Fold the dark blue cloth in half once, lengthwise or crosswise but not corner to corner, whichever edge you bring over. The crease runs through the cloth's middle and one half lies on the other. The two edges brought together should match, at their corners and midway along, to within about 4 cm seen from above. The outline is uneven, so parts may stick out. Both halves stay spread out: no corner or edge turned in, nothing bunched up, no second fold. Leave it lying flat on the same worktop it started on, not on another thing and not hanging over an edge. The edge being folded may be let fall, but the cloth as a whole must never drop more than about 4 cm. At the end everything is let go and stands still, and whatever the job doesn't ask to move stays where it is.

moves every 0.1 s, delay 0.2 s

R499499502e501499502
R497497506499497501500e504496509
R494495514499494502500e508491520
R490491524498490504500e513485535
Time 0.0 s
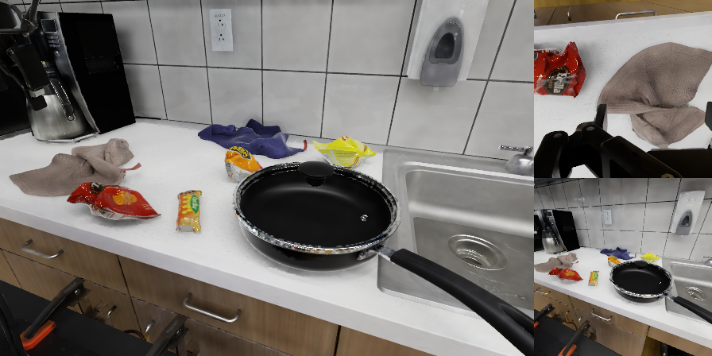C527 R396526373485595526410476536089e415430242

R490490536497486505500e517480552
R493492548496484505500e518478569
R499498559495482503500e517478585
R507508568494480501500e514482598
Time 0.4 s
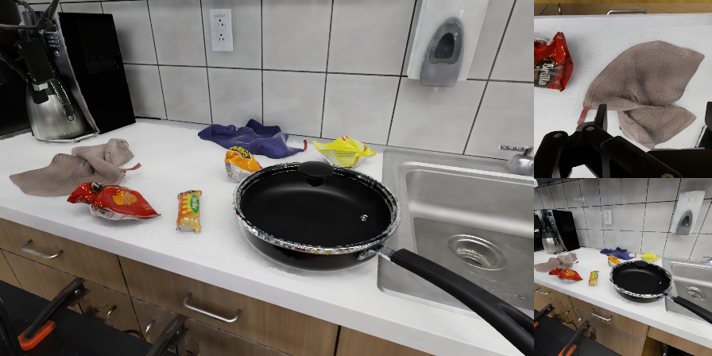C527 R394523378480595525408473529089e418428249

R516519576493479499500e509489609
R527531582492479496500e502498617
R538543587492478492500e493509622
R549553588492477487500e485521622
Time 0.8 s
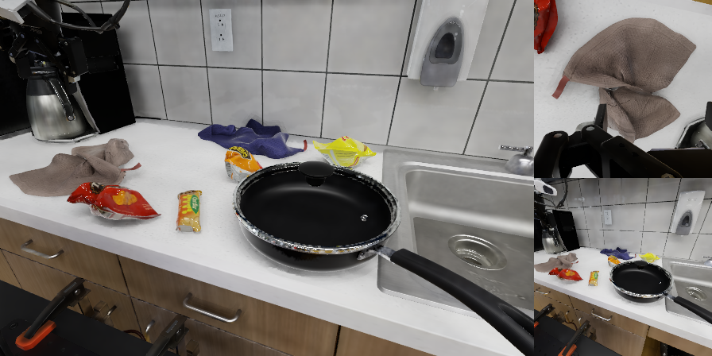C527 R396524395474595519405471513089e422423271

R557560587492476483500e477533619
R564562584493475478500e468544613
R569559580493473474500e460554604
R569552576493471470500e454562593
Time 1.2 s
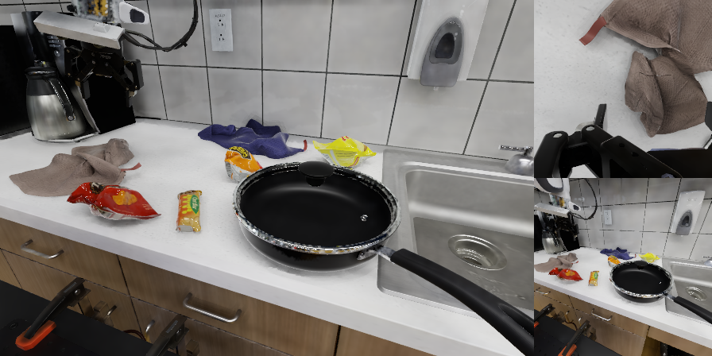C527 R411539418482598509402482494089e420427302

R566541573492469467500e451568582
R559529570492468465500e450572570
R549517566491468465500e451573558
R537507562491469465500e454572547
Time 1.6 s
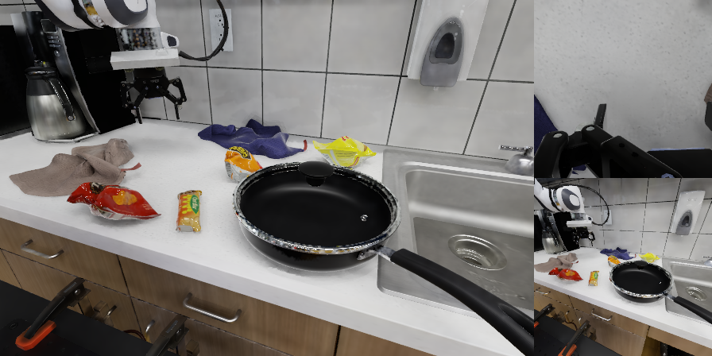C527 R431554437507600503406508468089e409442326

R525499557491470466500e458569537
R515494551491473469500e464564529
R508492543491477473500e470556522
R504491534492481478500e478546516
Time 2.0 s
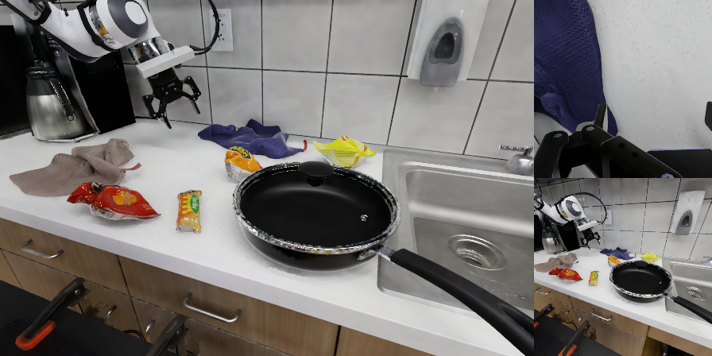C527 R442558454537593505426532441089e396459339

R503492524494487484500e487534512
R504493515495492489500e494521508
R505493508496496493500
R506493504497498496500
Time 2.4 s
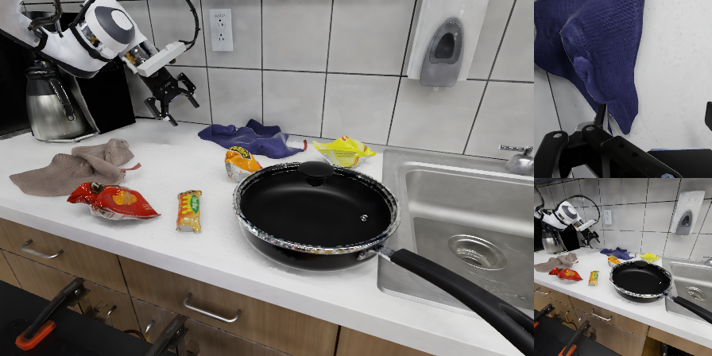C527 R441557463553584508445542428089e389470343

R505493502497499497500
R504494501497499498500
R503495501497499498500
R503497501
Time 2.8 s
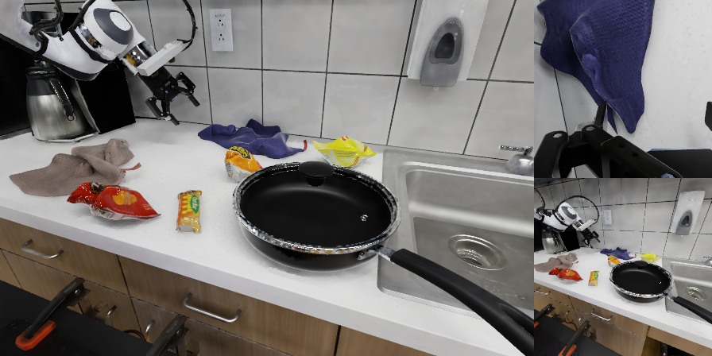C527 R442556464555583509448543426089e389472343

R502499501
R502501501
hold
hold
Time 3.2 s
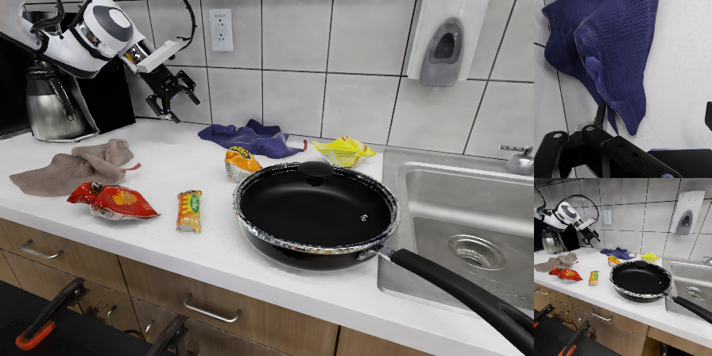C527 R443555464557582507449542425089e389473344

hold
hold
hold
hold
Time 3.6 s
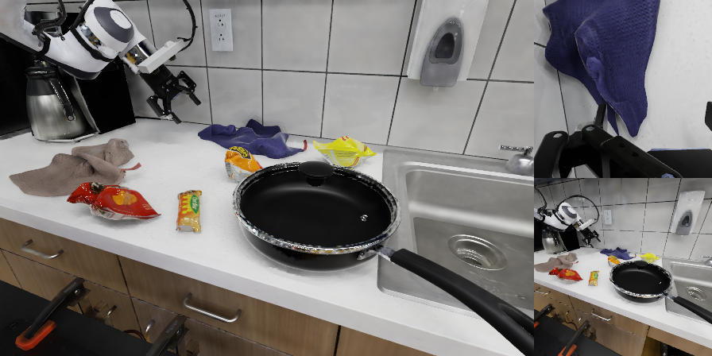C527 R443556465557582507449542425089e389474344

R507512504500498500460
R513523508500497500460
R514524509500497500460
R514529513501496500460
R511528515502495501469
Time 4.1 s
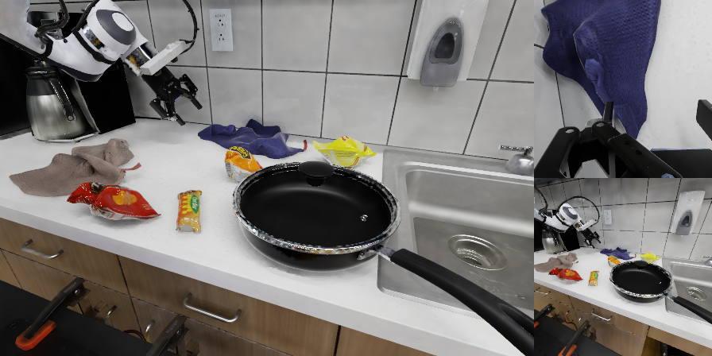C527 R446559464557582506450541424068e390475345

R508526516502495501478
R506523514502495501487
R503516512502496501500
R501514511502497502500
